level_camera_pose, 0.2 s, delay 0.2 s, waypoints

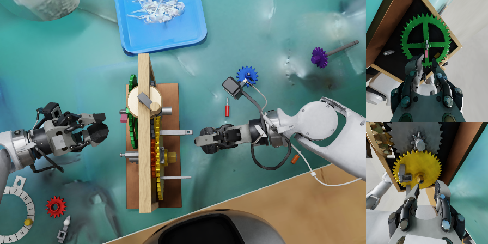R 39 826 107, -96 26 -12, 25 96 13, 38. L -175 796 143, 91 22 34, -9 -72 69, 17. Camera 946, 0 98 18, 100 0 0
R510706277404526488525596513038 L456699286591522534491428569017

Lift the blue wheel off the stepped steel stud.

R516706287417553483547584528026 L456699286591522535491429569017
